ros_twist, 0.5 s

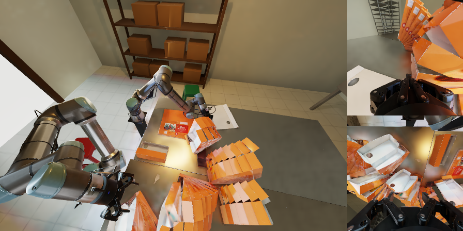R 374 -360 427, 50 1 -87, -1 100 1, 88. L 765 319 83, 51 -64 -57, -78 -63 0, 1. Camera 543 -343 1016, -13 59 -79, 98 21 0

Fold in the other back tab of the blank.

right_twist: {linear: {x: 0.000, y: 0.000, z: 0.000}, angular: {x: 0.00, y: 0.00, z: 0.00}}
right_gripper: {position: 0.088}
left_twist: {linear: {x: -0.015, y: -0.005, z: 0.000}, angular: {x: 0.00, y: 0.00, z: 0.00}}
left_gripper: {position: 0.000}
